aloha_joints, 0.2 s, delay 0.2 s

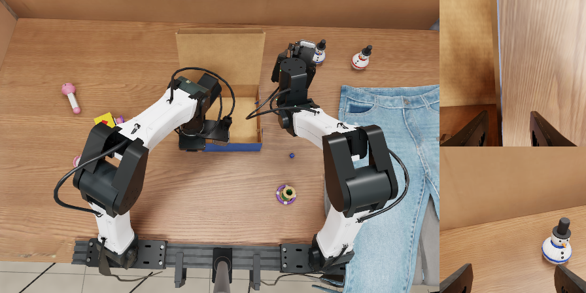R joints 16 111 60 31 26 12, 528 -187 158, 93 -21 -31, -23 -97 -5, 55. L joints -28 112 80 -64 1 60, 291 89 71, -10 4 -99, -99 -4 10, 30. Camera -8 6 910, 33 1 -94, 3 -100 0
[-0.485, 1.960, 1.395, -1.119, 0.014, 1.040, 0.33, 0.274, 1.939, 1.042, 0.546, 0.452, 0.211, 0.60]

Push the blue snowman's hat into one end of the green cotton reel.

[-0.488, 1.784, 1.335, -1.065, 0.105, 1.001, 0.50, 0.204, 2.228, 1.037, 0.929, 0.549, 0.108, 0.61]
